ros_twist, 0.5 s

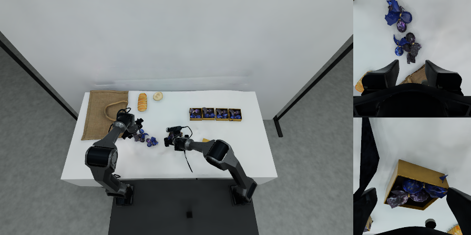R 320 33 53, 45 9 -89, -15 99 2, 99. L 327 273 157, 14 3 -99, -74 67 -8, 47. Camera -116 29 1141, 48 0 -88, 0 -100 0

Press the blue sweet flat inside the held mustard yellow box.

right_twist: {linear: {x: 0.010, y: -0.024, z: 0.001}, angular: {x: 0.12, y: -0.13, z: 0.69}}
right_gripper: {position: 0.099}
left_twist: {linear: {x: 0.000, y: 0.000, z: 0.000}, angular: {x: 0.00, y: 0.00, z: 0.00}}
left_gripper: {position: 0.048}
